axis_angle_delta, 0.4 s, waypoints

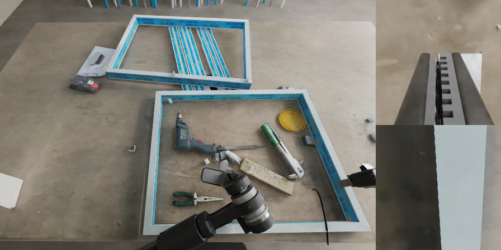R 479 -423 100, -1 2 -100, -2 -100 -2, 80. L 505 61 66, 22 -4 -98, -22 -98 -1, 1. Camera 399 177 717, 46 1 -89, 1 -100 -1

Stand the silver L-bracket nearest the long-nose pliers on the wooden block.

right position: 0.1 0.2 0.1
left position: 3.7 -10.0 0.1; rotation: 0.01 0.00 -1.00 15.2; gripper: 0.0
